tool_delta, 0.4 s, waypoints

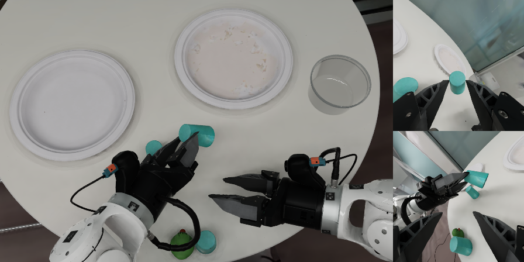R 44 634 150, -92 32 24, 40 72 57, 59. L -17 634 242, 46 33 83, 69 -72 -9, 33. Camera 750, 0 93 37, 100 0 0

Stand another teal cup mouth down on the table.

R461493493497478452501 L487499534506478548467
